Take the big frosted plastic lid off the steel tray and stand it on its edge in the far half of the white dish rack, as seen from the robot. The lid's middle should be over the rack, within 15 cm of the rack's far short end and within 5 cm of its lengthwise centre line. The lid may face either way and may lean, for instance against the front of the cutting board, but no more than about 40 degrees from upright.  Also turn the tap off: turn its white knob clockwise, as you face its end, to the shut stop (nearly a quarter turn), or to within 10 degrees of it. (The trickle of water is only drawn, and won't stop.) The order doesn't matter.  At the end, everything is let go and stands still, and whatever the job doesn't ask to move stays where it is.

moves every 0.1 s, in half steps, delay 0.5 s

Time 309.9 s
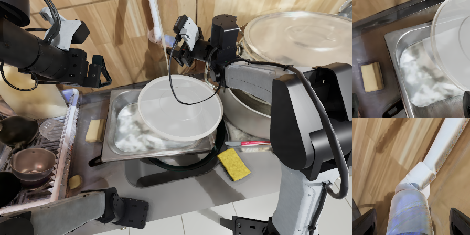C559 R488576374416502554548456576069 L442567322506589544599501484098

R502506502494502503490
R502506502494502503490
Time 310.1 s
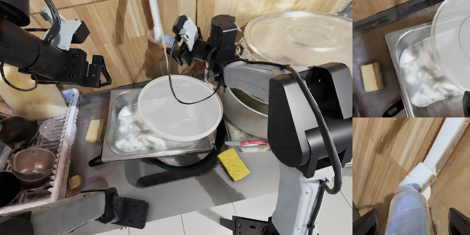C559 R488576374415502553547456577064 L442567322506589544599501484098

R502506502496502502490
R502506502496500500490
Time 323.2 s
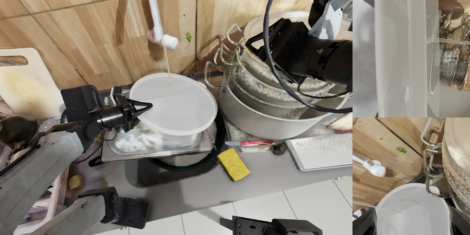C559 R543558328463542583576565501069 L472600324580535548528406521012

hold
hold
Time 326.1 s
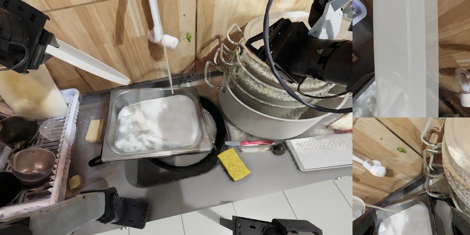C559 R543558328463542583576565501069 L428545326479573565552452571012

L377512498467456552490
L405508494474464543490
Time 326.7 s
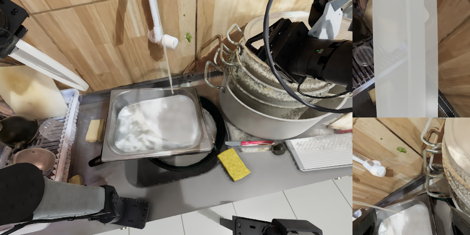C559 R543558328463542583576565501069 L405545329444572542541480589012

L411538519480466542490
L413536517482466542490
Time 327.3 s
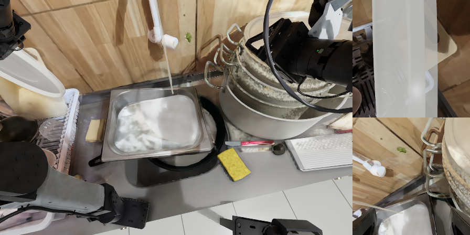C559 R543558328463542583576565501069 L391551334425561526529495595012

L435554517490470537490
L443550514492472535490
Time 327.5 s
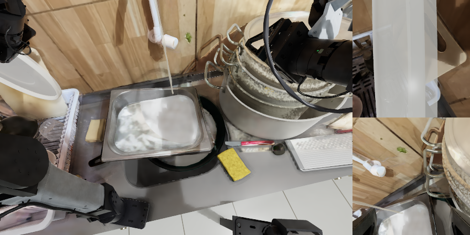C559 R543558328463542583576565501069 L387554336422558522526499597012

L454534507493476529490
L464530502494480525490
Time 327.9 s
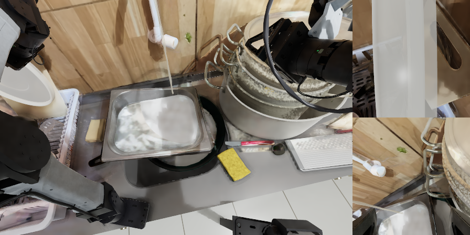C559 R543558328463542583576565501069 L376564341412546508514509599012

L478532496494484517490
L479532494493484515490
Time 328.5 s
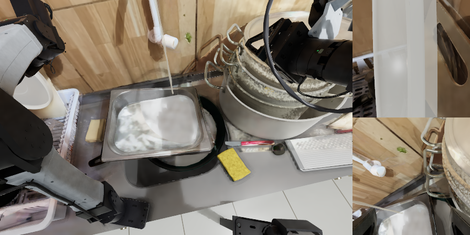C559 R543558328463542583576565501069 L371570344407537502507512599012

L487528491493486511490
L489522489493488509490
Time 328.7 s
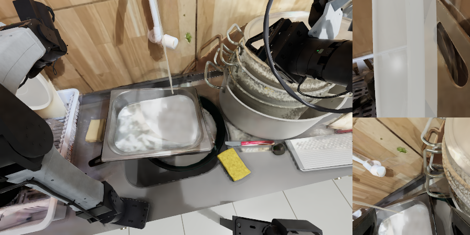C559 R543558328463542583576565501069 L370572344406535501505512599012

L491520487493488507490
L493518487493490507490
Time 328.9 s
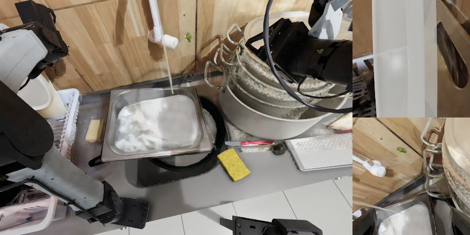C559 R543558328463542583576565501069 L369573345406533500504512599012

L493518487493490507490
L493518487493490507490
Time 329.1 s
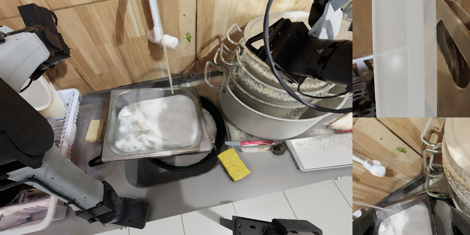C559 R543558328463542583576565501069 L369574345405532499503513599012

L493516487493490507490
L495512486494490505490
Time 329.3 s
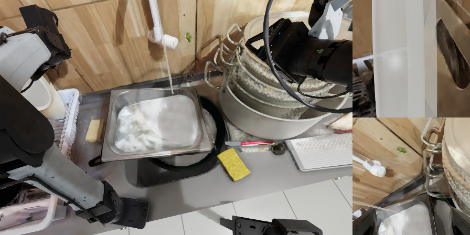C559 R543558328463542583576565501069 L369574345405532499503513599012

L497504486494492505490
L497496488496494504490
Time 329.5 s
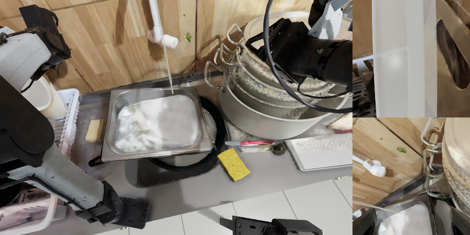C559 R543558328463542583576565501069 L369574345405532499503513599012

L499494488
L499496490
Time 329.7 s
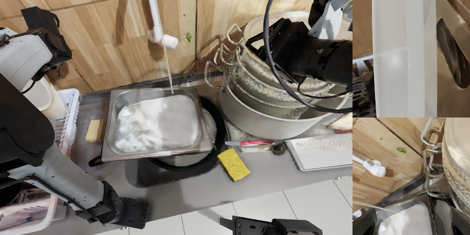C559 R543558328463542583576565501069 L368576345405531497502513599012

L499498492
L502498496
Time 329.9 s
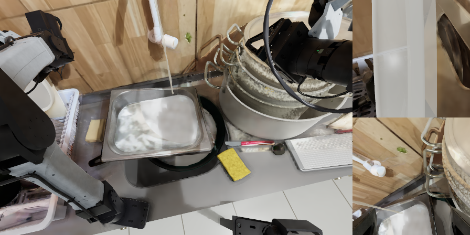C559 R543558328463542583576565501069 L368577345405530496500514599012

hold
hold
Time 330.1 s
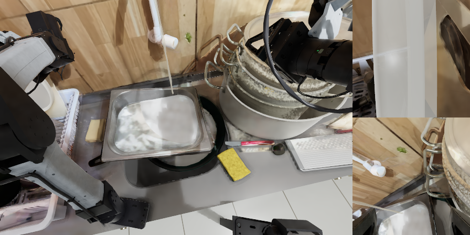C559 R543558328463542583576565501069 L368577345405529495499514599012

hold
hold
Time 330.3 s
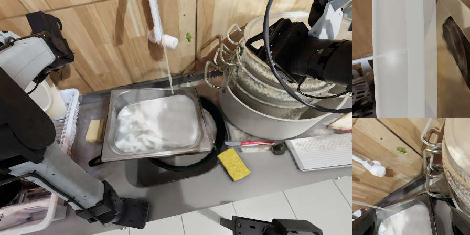C559 R543558328463542583576565501069 L368577344404529494498514599012

hold
hold
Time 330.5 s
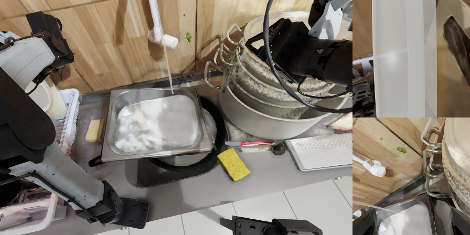C559 R543558328463542583576565501069 L368577344404529493498515599012

hold
hold
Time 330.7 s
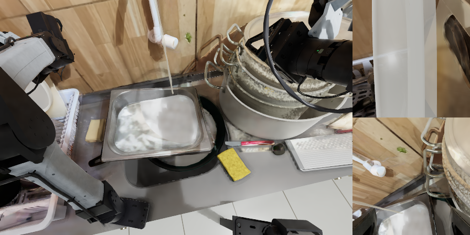C559 R543558328463542583576565501069 L368577344405529493498516599012

hold
L504522498
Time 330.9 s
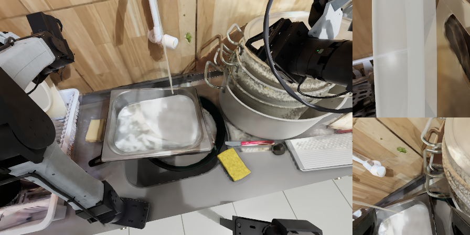C559 R543558328463542583576565501069 L368577344405529493498516599012

L506542497
L508554497
L506546497
L502526500
L502518502
L501516506508500501490
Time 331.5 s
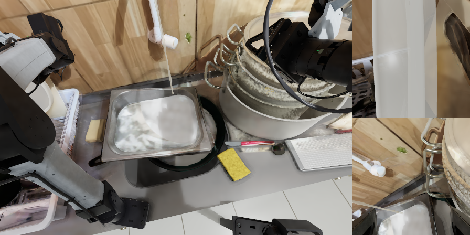C559 R543558328463542583576565501069 L368580343405529493498516599012

L500520504506500501490
L501520506506500501490
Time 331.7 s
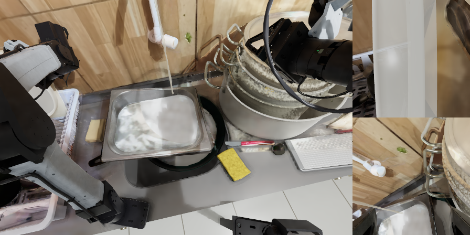C559 R543558328463542583576565501069 L369585342405530493498518598012

L501522506
L501522506
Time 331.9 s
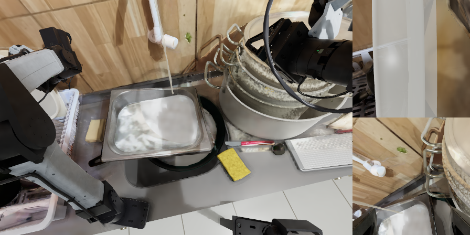C559 R543558328463542583576565501069 L369586342405530493498519598012

L501526506
L501522506
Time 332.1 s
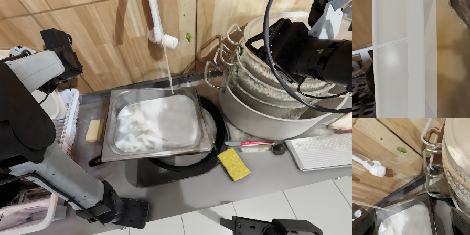C559 R543558328463542583576565501069 L369587342405530493498518598012

L501516508
L501512508
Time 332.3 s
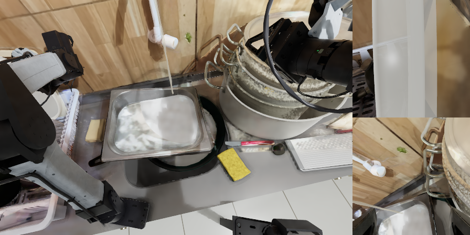C559 R543558328463542583576565501069 L369589342405530493498518598012

L501512508
L501512508
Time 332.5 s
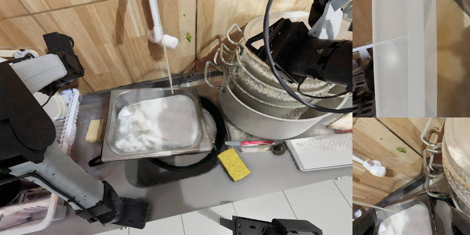C559 R543558328463542583576565501069 L369590341405530493498517598012

L501512506
L499514506
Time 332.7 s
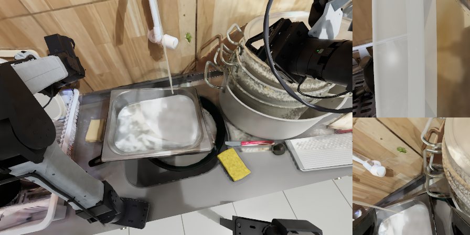C559 R543558328463542583576565501069 L369590341405529493498517599012

L498512504
L500510502
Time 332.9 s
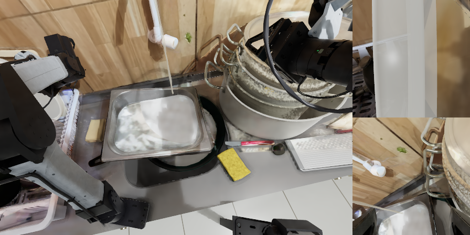C559 R543558328463542583576565501069 L369590341405529493498517599012

L500508502
L502508502
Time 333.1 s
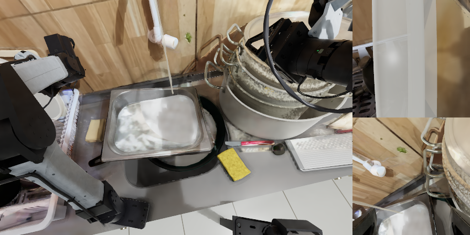C559 R543558328463542583576565501069 L369590342405529493498515599012

L500508500
L502508500
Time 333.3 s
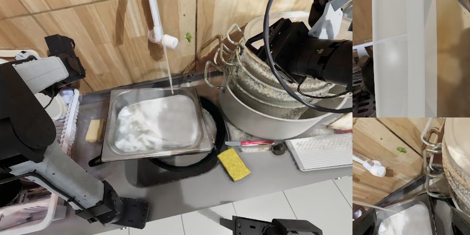C559 R543558328463542583576565501069 L369591342404528493497514599012

L500508500
L502508502
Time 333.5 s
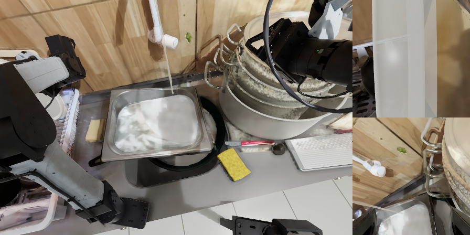C559 R543558328463542583576565501069 L369591342404528493497514599012

L502508500
L502508502
L500508500
L500506500
L500506500
L502506502498502498536
L502506502498502498536
L500504502498502498525
L500494500
L500486500
L500486500
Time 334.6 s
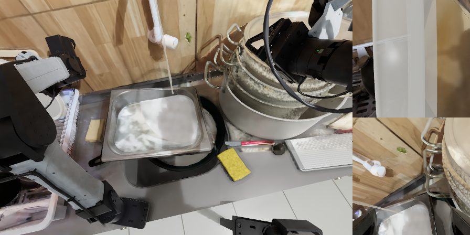C559 R543558328463542583576565501069 L369591342404528493497514599021

L517480504
L535472510
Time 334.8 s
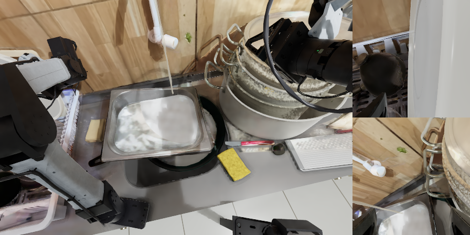C559 R543558328463542583576565501069 L369594342405530493498516599046

L550464515
L556458518504498504500
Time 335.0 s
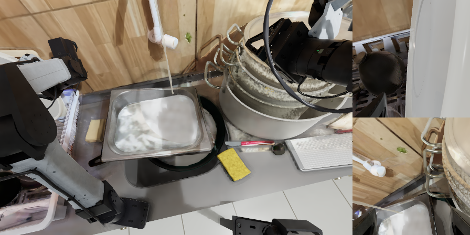C559 R543558328463542583576565501069 L369594342405530493498516599046

L555464510503494506500
L553472503498492504500
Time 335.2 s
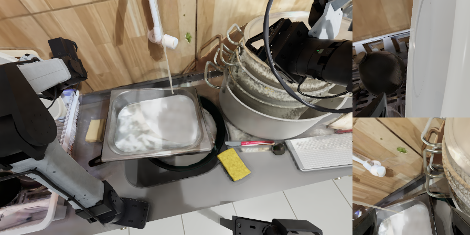C559 R543558328463542583576565501069 L369594342405530493498517599046

L561462484496500504500
L567446467496506504500
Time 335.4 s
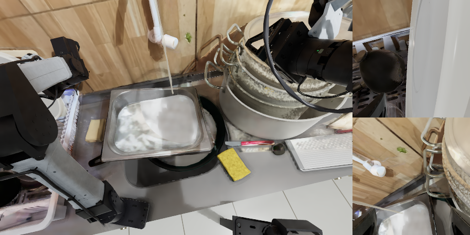C559 R543558328463542583576565501069 L372593343405531494500517599046

L562436453499510506500
L553424448503510508500
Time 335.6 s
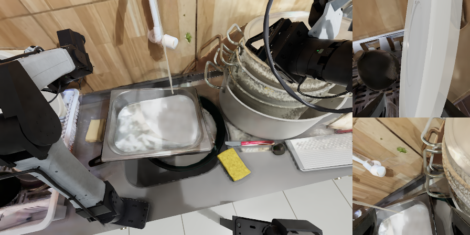C559 R543558328463542583576565501069 L378588347405531497501514599046

L528436457505504508500
L509458473503500508500
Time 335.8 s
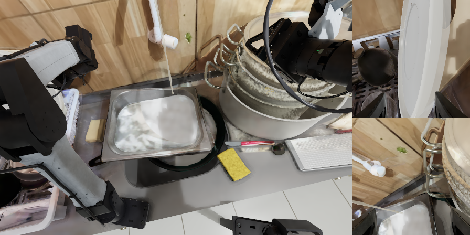C559 R543558328463542583576565501069 L383587348405532497502514599046

L496480482499496506500
L497488488499496506500
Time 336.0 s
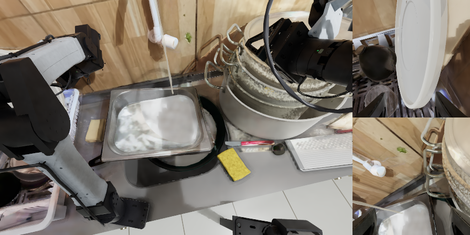C559 R543558328463542583576565501069 L389586347405532501507516598046

L497486488501496506500
L495486490501496506500
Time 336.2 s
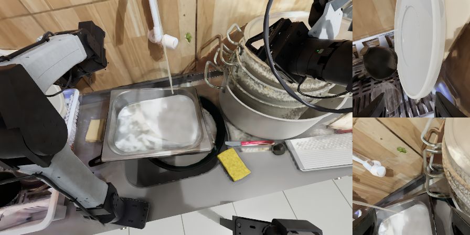C559 R543558328463542583576565501069 L394580344405532505510514598046

L495486492501498506500
L497488494
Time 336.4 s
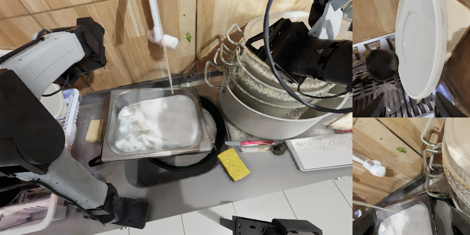C559 R543558328463542583576565501069 L394579344405532505510514598046

L498490496
L498492496
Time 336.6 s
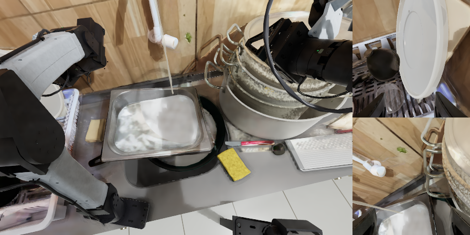C559 R543558328463542583576565501069 L394579343405532505510515598046

L500494498
L500496498
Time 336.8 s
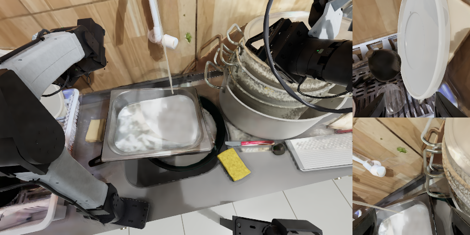C559 R543558328463542583576565501069 L394579343405530504509516598046

hold
hold
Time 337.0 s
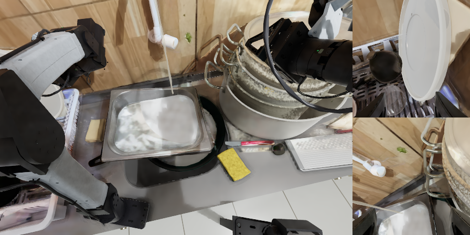C559 R543558328463542583576565501069 L393578343404529504509516598046

hold
hold
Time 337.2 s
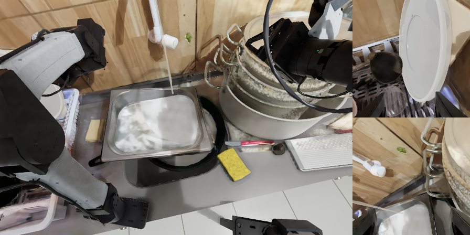C559 R543558328463542583576565501069 L393578342404529504508516598046

hold
hold
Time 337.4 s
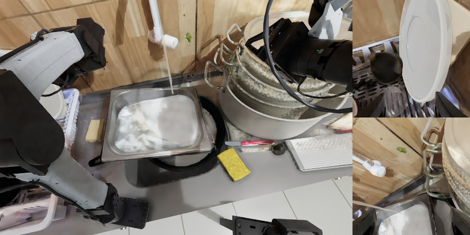C559 R543558328463542583576565501069 L393577342404529504508515598046

hold
hold
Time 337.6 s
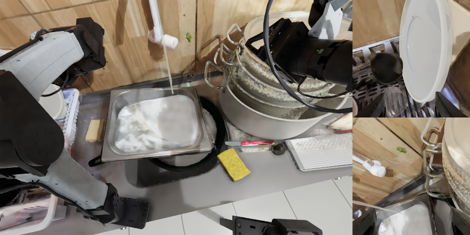C559 R543558328463542583576565501069 L393577342404529504509515598046

hold
hold
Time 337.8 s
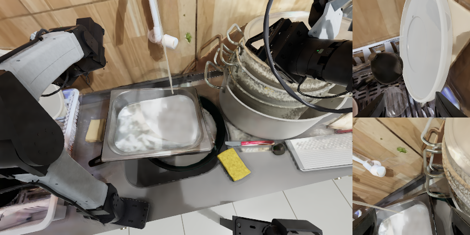C559 R543558328463542583576565501069 L393577342404529504509516598046

hold
hold
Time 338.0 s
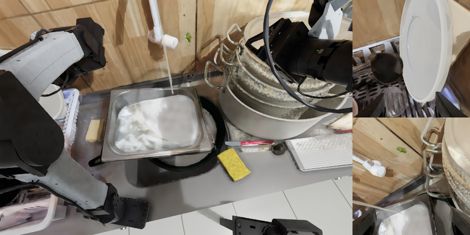C559 R543558328463542583576565501069 L393577342404529504509516598046

hold
hold
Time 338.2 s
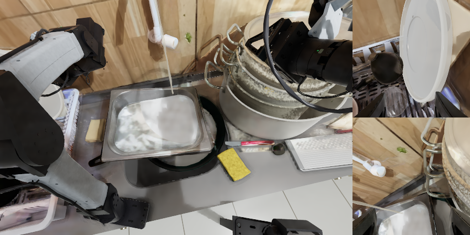C559 R543558328463542583576565501069 L393577342404529504509516598046

hold
hold
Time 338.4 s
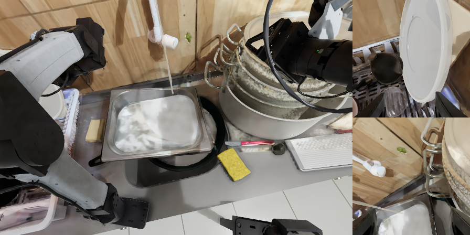C559 R543558328463542583576565501069 L393577342404529504509516598046

done
